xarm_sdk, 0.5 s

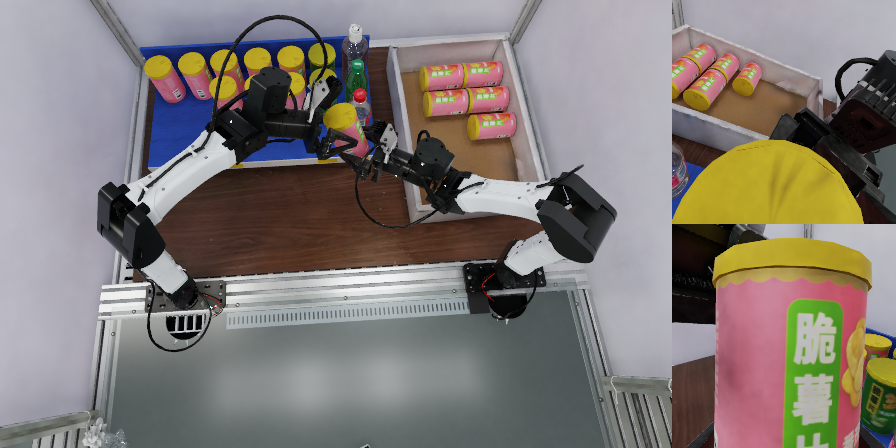R 271 -29 247, 50 86 -1, 86 -50 0, 68. L 275 -19 296, 7 -92 -38, -93 -19 31, 87. Camera -181 21 1031, 32 -1 -95, -6 -100 -1
right.set_servo_cartesian([271.1, -28.7, 246.8, -168.2, -89.2, 48.0])
right.set_gripper_position(625)
left.set_servo_cartesian([275.2, -19.1, 296.3, 140.5, -60.9, -42.6])
left.set_gripper_position(795)

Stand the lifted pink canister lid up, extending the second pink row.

right.set_servo_cartesian([271.6, -29.1, 247.3, -177.9, -89.2, 57.7])
right.set_gripper_position(527)
left.set_servo_cartesian([284.0, -24.6, 302.7, 141.2, -63.2, -42.2])
left.set_gripper_position(557)
